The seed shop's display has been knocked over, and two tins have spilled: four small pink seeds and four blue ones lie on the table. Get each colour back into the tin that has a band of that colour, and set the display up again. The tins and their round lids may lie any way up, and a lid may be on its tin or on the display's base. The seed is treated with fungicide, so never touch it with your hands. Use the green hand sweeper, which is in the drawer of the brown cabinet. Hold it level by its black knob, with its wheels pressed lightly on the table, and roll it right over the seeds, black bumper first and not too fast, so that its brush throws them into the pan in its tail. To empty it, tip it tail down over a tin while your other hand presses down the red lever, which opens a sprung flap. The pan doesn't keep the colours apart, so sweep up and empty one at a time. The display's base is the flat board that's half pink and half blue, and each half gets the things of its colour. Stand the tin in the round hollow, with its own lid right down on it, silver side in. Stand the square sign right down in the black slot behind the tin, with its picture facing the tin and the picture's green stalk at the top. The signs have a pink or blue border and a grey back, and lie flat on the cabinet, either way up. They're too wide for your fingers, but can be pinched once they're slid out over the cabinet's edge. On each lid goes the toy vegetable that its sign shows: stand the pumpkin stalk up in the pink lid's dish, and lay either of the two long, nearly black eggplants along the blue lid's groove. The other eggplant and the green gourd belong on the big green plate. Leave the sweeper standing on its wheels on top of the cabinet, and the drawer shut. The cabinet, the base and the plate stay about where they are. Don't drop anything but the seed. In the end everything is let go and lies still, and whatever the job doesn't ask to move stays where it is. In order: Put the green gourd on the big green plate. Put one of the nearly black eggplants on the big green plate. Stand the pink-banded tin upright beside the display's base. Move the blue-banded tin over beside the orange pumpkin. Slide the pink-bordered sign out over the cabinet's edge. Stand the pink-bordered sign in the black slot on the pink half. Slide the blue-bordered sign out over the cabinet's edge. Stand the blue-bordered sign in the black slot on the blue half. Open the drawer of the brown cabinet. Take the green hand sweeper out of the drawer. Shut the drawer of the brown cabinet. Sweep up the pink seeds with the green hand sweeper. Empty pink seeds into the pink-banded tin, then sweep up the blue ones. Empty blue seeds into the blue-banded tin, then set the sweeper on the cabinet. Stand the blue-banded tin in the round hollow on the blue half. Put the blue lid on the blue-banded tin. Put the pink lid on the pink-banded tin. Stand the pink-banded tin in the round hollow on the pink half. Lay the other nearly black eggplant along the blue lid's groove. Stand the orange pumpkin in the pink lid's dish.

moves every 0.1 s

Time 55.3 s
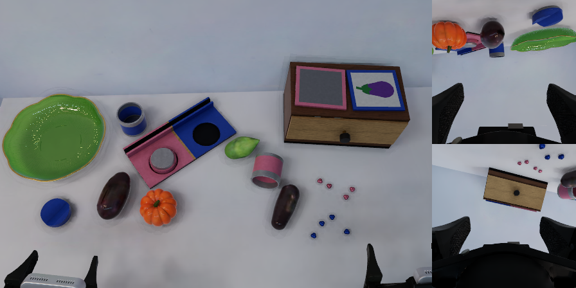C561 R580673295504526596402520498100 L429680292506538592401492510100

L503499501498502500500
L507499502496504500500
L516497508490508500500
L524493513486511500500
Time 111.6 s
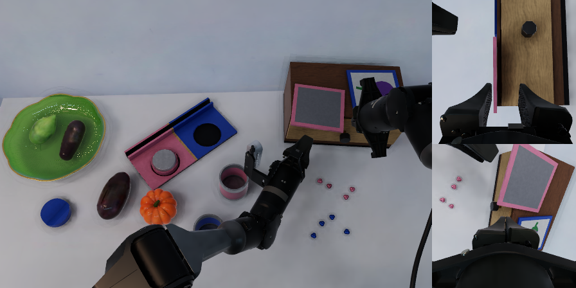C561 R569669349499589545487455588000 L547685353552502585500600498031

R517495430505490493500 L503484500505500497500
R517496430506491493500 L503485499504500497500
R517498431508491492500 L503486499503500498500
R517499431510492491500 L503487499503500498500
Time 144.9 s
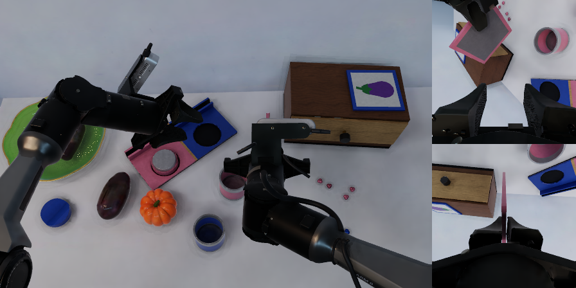C561 R522662338512560579401514504005 L488655343574563523442578474044

R478511512509477461496 L501504505
R478512512510477461496 L501503505
R478512511509478463496 L501503505
R479511511509479464496 L501503505
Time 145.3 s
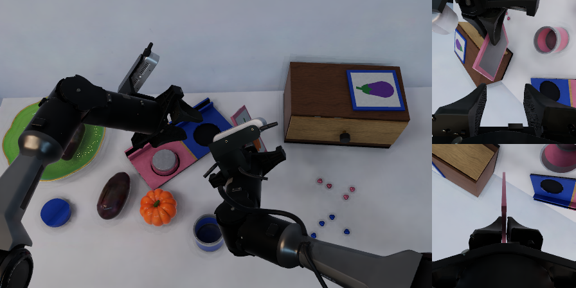C561 R513665342510546588416551483005 L488655344574563522442577474044

R482510509508483470496 L501503504
R485509507507486474496 L501502502
R490507504506490481496
R494506502504493486496
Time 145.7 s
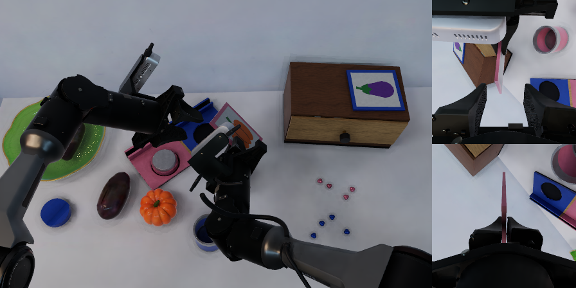C561 R507667345505538592434571475005 L488656344574563522442577474044

R498505500503496491496
R499504499502498494496
R500504499501499496496
R500505499501500496496
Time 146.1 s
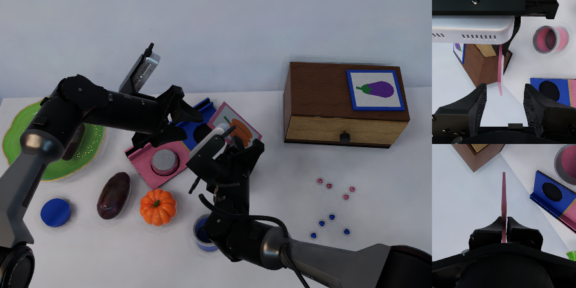C561 R507667345504537593437573474005 L488656344574563522442577474044

R500505498501500497496
R500504498501500497496
R501502499
R502501500
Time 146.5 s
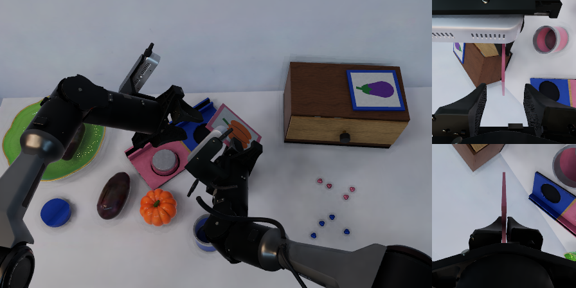C561 R506667345504536593439575474005 L488656344574563522442577474044

R502501500
hold
hold
hold
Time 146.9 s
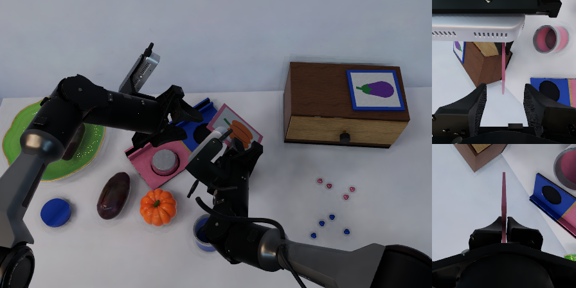C561 R507668345505536593440575474005 L488656344574563522442577474044

hold
L505503502
L509506504500501499500
L513510506
L516512507500501498500
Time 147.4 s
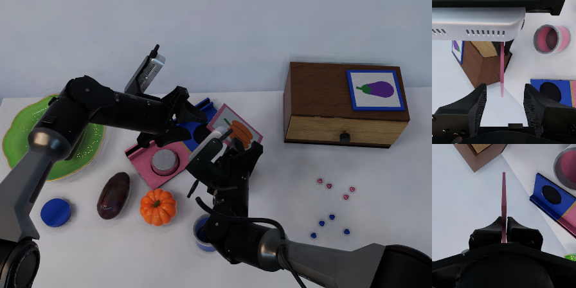C561 R507668345505536593439575475005 L490659345574563522442577474044

L518512507
L519512506
L519512506
L519512505
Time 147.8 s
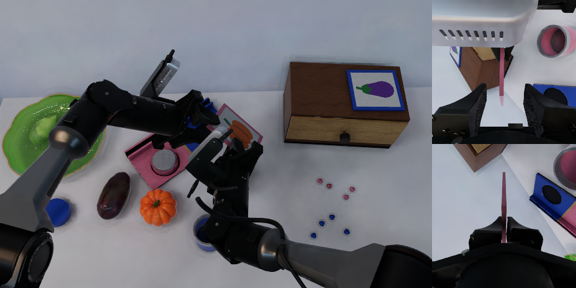C561 R507668345505536593439575475005 L496664347575563521442578474044

L516510505
L514508504
L509503503
L505499501
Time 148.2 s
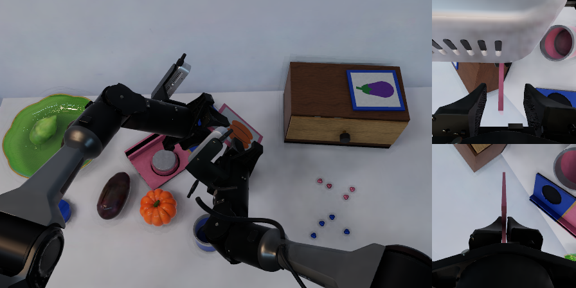C561 R507668345505536593439575475005 L500668349575563521442578475044

L502497500
L501497500
L501497500500501499460
L501497500500501499460
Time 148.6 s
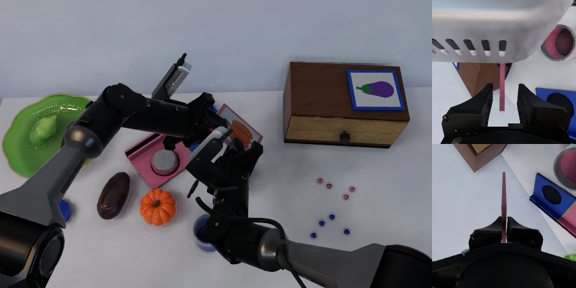C561 R507668345505536593439575475005 L500667349575562522443578475019

L501498500500501499472
L501499499499501500492
hold
hold
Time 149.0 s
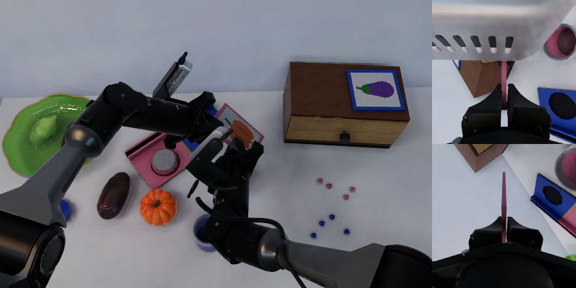C561 R507667345506535593439576475005 L501667349575562521443578476005

hold
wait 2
R499500500500499501523
R498500500500499501523
R499501500500500500515
